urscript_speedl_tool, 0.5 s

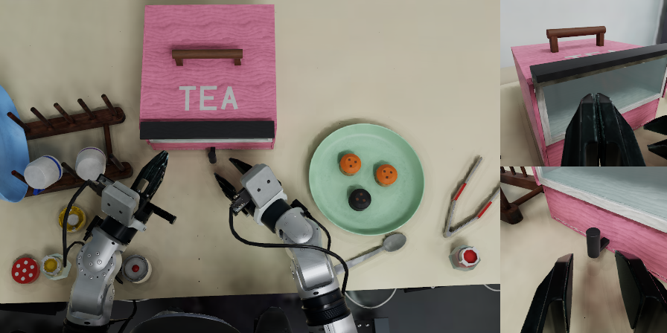R -38 886 243, -66 28 70, 74 7 67, 31. L -131 805 239, 52 -5 85, 85 1 -52, 0. Camera 930, 0 96 27, 100 0 0

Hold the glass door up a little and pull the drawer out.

speedl(in_tool([0.004, 0.001, 0.042, 0.00, 0.01, 0.00]), a=5) # right
rq_move(165) # right
speedl(in_tool([0.002, -0.002, 0.039, 0.00, 0.00, 0.00]), a=5) # left
rq_move(255) # left
